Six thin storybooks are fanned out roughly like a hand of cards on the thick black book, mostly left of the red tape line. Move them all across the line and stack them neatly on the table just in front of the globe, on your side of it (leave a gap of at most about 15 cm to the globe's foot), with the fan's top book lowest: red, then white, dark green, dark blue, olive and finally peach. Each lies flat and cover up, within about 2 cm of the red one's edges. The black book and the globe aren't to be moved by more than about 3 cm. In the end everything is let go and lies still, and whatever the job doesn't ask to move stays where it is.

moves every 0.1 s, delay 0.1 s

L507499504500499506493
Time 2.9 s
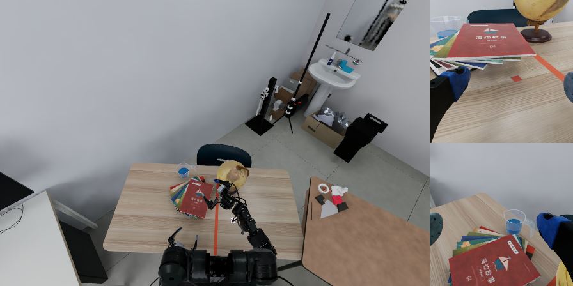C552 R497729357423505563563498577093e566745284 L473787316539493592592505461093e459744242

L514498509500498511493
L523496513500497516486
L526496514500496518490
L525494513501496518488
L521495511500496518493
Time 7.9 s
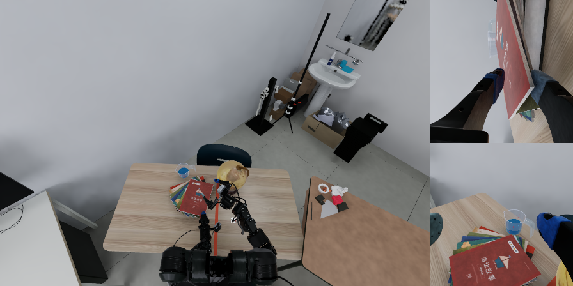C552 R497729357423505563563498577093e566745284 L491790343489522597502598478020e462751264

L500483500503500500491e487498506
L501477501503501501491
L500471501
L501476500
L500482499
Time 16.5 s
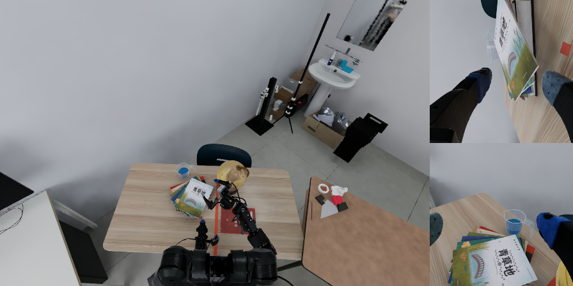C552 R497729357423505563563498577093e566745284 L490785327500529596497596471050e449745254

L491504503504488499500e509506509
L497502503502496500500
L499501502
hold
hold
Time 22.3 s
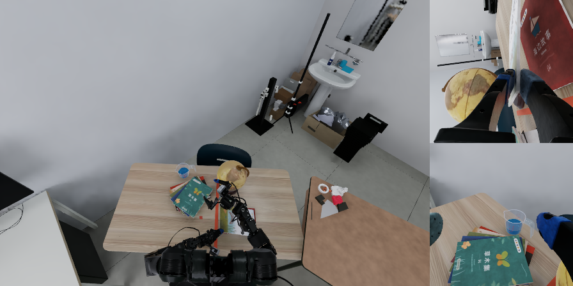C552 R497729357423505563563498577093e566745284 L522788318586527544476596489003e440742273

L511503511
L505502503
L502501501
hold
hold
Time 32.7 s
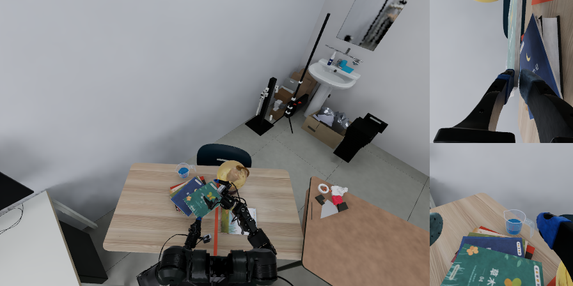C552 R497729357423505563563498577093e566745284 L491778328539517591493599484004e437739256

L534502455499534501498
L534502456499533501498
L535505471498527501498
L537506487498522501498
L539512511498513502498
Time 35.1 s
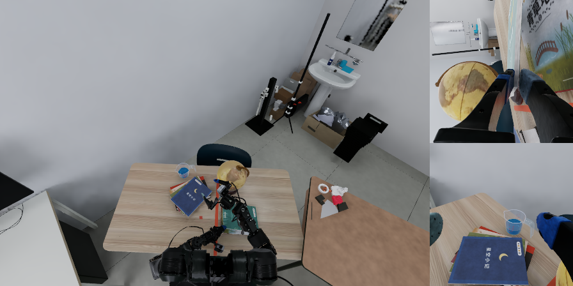C552 R497729357423505563563498577093e566745284 L525789322581528551477596485004e446746270

L498512499494500509506
L499512500492500514516
L498514500490500517511
L499515502490500518523e503500515
L502515502490500517516e508501517
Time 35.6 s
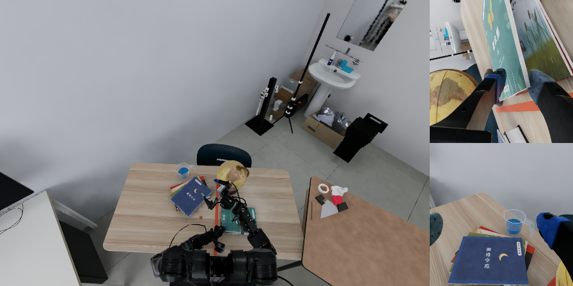C552 R497729357423505563563498577093e566745284 L524797322573552545457586472025e447746272

L503514502490500518522
L502512503490500518514
L491503497495499510508
L478497492500498503500
L458491490504490500500
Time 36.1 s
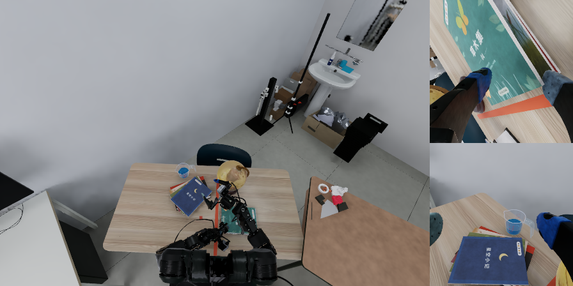C552 R497729357423505563563498577093e566745284 L524800321559572537439570462050e450746277

L445488492506482498500
L438482495509476495500
L434480498511473494500
L434485502512471494500
L435492506511471494500
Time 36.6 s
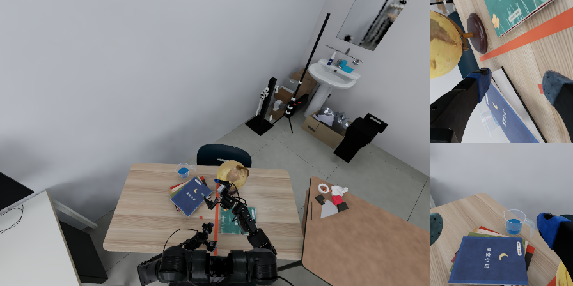C552 R497729357423505563563498577093e566745284 L500789323547555569464583459050e436739263

L439501510510473494500
L440507513510473495500
L450509511508478496500
L462507509506483497500
L476506505503489499500
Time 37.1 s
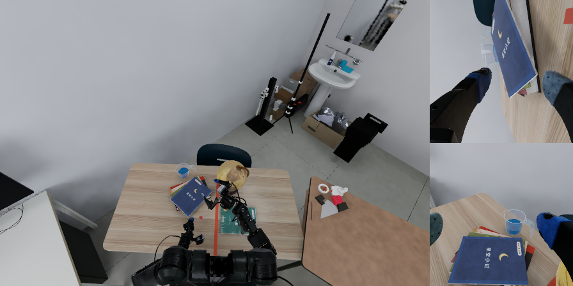C552 R497729357423505563563498577093e566745284 L473787331517532593494595468050e434736255

L484505502501493500500e507504493
L492504499500497501500e505502493
L495504498
L498504497
L497503497
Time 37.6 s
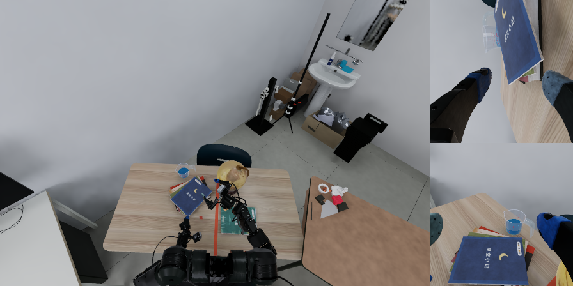C552 R497729357423505563563498577093e566745284 L469787332511530595497595470050e436737254

L497503498
L498503498
L498503498
L498502498
hold
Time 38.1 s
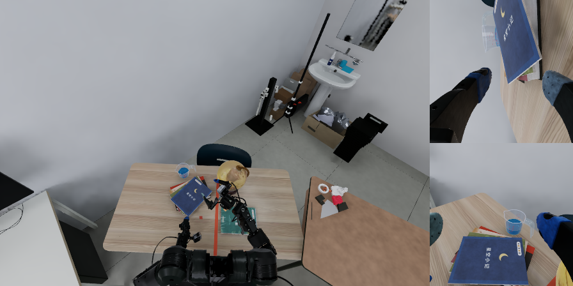C552 R497729357423505563563498577093e566745284 L469788332511530595497595470050e436737254

hold
hold
L501505506
L501510511
L502513519499499499500
L503514522
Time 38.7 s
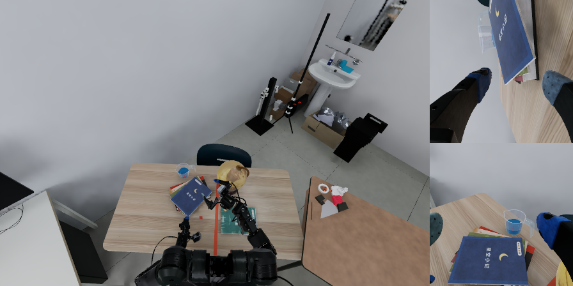C552 R497729357423505563563498577093e566745284 L468792334510532594495595468050e438739256

L504510523
L503507523
L504502522
L504499521
L504496517502500499492
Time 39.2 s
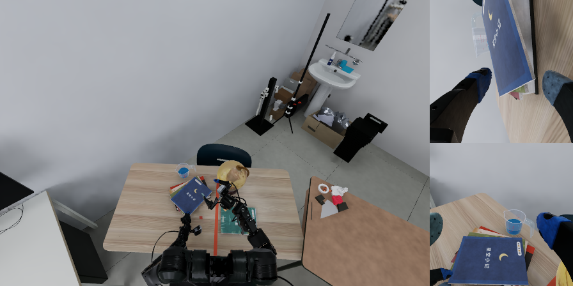C552 R497729357423505563563498577093e566745284 L469796343510533594496595468050e442743261

L503494513503500499492
L502492507505500499480
L502490503507500499484
L502489501508500499476e506503494
L502490499507500498483e506503492
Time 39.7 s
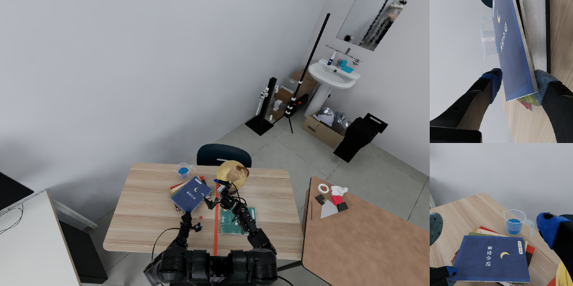C552 R497729357423505563563498577093e566745284 L469793347510526596496597474025e443744263

L500488497506499498485
L500485497505500499493
L501478498504500499492
L499473499
L499477499
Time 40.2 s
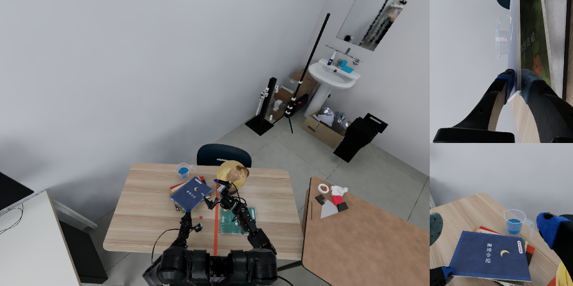C552 R497729357423505563563498577093e566745284 L470785346510519598497598481004e443744260

L500482499
L500489501e500499494
L500493501e502500496
L500495501
L502495501
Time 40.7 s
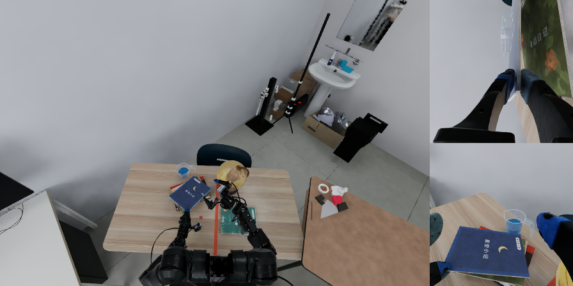C552 R497729357423505563563498577093e566745284 L469782345510520598496598481004e441742257

L502494502
L502494502
L502496502
L501498501
hold
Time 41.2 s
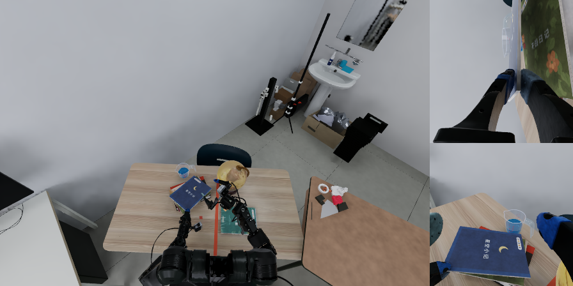C552 R497729357423505563563498577093e566745284 L469781345510519598497598482004e441742257

hold
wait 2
L514500489500509500497
L528500477500518500497
L543501463499527500497
L547504457498531500497
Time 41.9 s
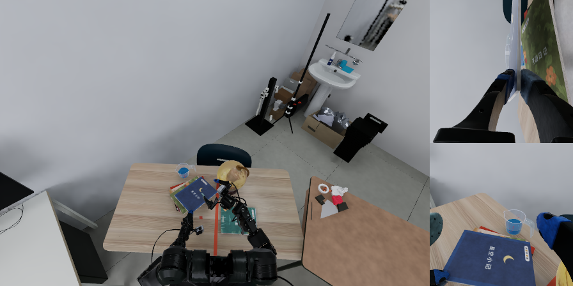C552 R497729357423505563563498577093e566745284 L477780340526516595495599484004e439740256

L550503454499533500497
L549503454499532501497e495495497
L550503463498529501497e502502501
L550505472497525501497
L553507492497519502497
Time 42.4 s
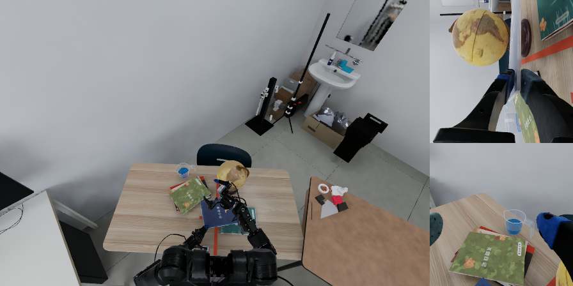C552 R497729357423505563563498577093e566745284 L504782319573520565485598487004e438739257

L554508507497513503497
L547506515498508503497
L541503515499507501497
L527503510499505501497
L516502506e505503518
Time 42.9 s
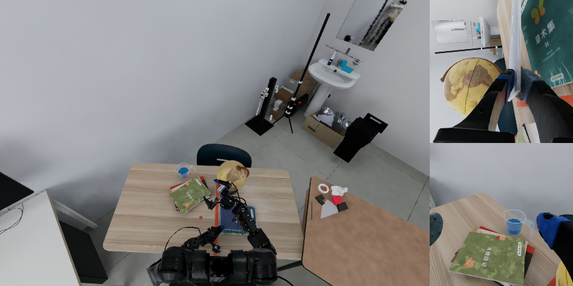C552 R497729357423505563563498577093e566745284 L524786322582527551477596486004e446746264

L506501502e499499513
L502500501
L498501502
L499501501
hold
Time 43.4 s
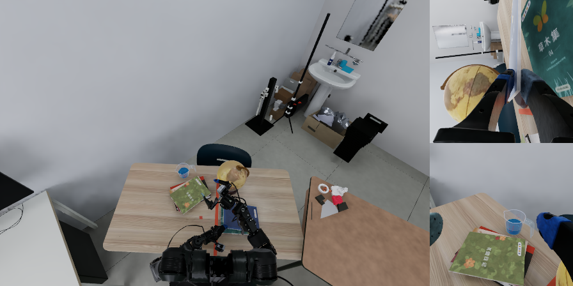C552 R497729357423505563563498577093e566745284 L526786323582526550477597487004e447747268

hold
hold
hold
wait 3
L498507500499500501497
L497514501498500502497
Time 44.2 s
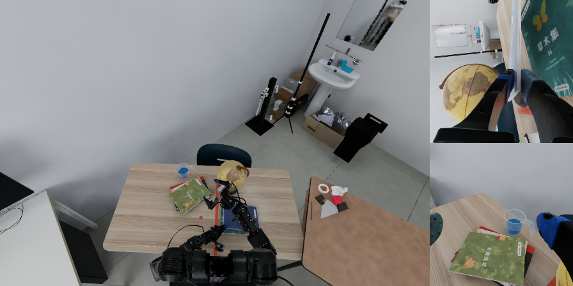C552 R497729357423505563563498577093e566745284 L526786323582527550477596486004e447747268

L498515500496500506514
L501511498494500509506
L501511497491501513516e496498511
L501511498490501516511e498498515
L502513501491501518523
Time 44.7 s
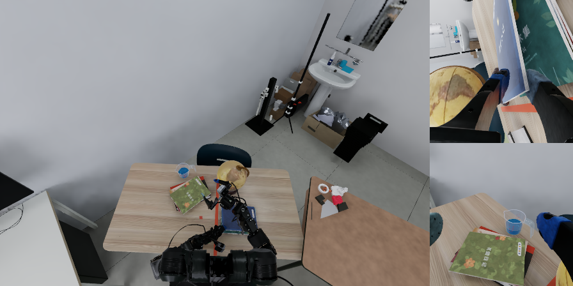C552 R497729357423505563563498577093e566745284 L525794322575548546460588473021e448747271

L503514503491501517516
L505513501490501516521
L505511501490501516514
L493504496494500510508
L483497491498499503500
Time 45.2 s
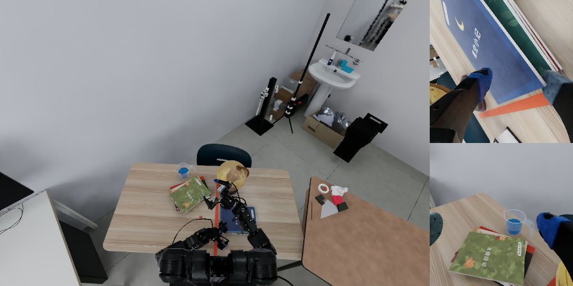C552 R497729357423505563563498577093e566745284 L525800323559573536438569462050e449746275

L463494490502494499500
L450493491503489498500e461481478
L440489497506484497500e459475473
L437486501508482496500
L435487504508480494500
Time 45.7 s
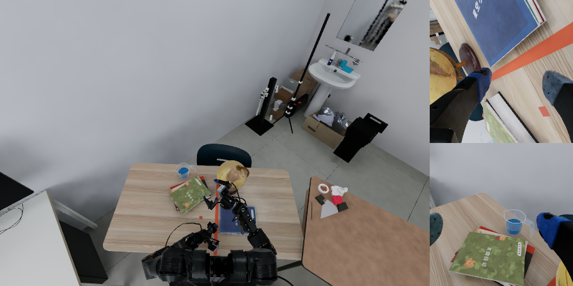C552 R497729357423505563563498577093e566745284 L506794323556564552450576459050e438740269

L435490505508480494500
L435496510508480495500
L436501514508480495500
L438506516507481496500
L443507517507482496500
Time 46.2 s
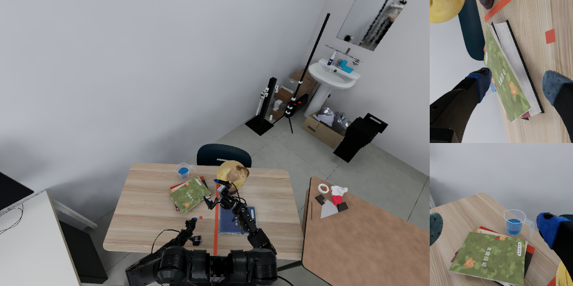C552 R497729357423505563563498577093e566745284 L474788331538543582480590462050e428731260

L456507513505486497500
L466506509504489498500
L481504504502494498500e506506493
L489504501500497499500e506505493
L495504499
